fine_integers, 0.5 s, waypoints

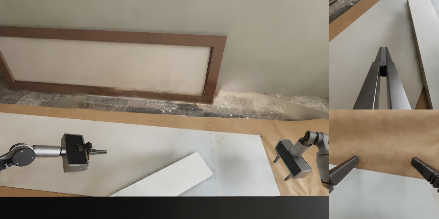R 451 -614 30, -5 -15 -99, -100 -7 6, 92. L 490 293 164, 33 -63 -70, -88 -47 0, 0. Base. Camera 143 -2 865, 66 0 -75, 0 -100 0
45143,-61366,2994,21970,-20325,1009,9177,49022,29294,16358,22105,-13306,9195,0,0,0,0

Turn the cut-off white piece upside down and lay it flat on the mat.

45381,-61242,2055,21988,-20335,1085,9200,49019,29312,16354,22131,-13310,9177,0,-3,1,3
